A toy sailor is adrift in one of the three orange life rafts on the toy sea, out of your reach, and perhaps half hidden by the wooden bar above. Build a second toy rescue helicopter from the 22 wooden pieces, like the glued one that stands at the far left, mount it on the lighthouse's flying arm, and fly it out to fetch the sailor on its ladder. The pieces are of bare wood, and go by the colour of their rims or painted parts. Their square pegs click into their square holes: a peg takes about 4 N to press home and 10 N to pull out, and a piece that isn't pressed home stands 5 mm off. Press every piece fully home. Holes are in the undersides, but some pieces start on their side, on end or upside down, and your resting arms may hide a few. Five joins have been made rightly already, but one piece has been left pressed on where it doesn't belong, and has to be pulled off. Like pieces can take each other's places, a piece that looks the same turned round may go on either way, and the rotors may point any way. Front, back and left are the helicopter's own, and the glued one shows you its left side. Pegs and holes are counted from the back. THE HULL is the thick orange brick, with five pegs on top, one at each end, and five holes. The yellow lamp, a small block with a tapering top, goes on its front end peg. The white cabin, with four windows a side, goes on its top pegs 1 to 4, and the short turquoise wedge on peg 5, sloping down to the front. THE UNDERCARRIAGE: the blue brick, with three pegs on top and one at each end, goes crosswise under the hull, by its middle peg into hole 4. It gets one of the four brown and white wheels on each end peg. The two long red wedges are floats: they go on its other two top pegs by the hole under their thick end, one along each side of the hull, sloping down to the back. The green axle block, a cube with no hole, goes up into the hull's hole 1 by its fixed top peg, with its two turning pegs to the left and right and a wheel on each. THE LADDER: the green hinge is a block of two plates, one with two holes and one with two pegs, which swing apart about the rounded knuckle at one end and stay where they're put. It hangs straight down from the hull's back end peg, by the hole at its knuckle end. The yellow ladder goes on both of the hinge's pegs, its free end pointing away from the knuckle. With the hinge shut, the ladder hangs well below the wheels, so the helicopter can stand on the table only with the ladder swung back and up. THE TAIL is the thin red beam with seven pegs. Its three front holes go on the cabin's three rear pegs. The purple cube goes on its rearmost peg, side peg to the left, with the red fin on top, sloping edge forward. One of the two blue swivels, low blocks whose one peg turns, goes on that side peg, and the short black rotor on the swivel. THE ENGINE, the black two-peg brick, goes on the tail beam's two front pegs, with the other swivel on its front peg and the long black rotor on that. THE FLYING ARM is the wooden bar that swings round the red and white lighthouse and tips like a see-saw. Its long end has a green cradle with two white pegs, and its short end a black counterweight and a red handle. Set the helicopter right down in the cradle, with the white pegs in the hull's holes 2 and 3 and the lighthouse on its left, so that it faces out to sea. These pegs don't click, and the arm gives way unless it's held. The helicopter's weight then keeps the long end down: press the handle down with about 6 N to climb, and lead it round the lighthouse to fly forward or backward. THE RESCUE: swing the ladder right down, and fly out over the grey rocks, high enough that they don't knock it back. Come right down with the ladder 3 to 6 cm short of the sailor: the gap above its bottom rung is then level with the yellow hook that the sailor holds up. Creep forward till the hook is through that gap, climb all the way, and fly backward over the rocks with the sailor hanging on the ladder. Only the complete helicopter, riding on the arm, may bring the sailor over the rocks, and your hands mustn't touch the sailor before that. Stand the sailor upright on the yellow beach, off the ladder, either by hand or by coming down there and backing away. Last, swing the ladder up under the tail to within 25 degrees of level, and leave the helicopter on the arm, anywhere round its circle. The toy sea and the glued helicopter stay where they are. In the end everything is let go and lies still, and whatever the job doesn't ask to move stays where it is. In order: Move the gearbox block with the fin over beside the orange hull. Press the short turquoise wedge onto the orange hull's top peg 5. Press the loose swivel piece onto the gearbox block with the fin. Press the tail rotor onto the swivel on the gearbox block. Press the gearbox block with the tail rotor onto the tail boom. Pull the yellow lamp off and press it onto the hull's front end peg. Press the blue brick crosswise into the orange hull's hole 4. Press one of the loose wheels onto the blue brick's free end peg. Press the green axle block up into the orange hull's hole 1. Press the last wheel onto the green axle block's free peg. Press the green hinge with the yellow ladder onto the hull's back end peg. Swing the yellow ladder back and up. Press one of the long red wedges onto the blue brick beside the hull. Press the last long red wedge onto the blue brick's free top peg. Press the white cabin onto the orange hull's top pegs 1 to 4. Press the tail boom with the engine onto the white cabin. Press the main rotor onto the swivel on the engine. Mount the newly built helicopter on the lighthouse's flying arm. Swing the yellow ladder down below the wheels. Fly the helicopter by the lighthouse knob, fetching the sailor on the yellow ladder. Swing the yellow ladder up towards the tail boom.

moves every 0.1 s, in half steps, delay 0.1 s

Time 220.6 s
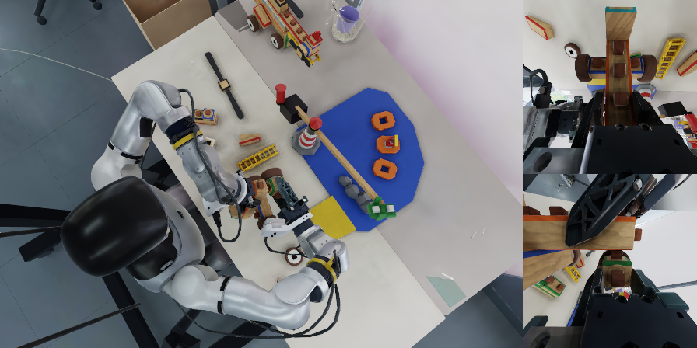C579 R508675279449510585528408528031e514642220 L498683270543590494468522592032e453631310

R496492500
R497486504e499504494
R494494505e502510495
R489506506
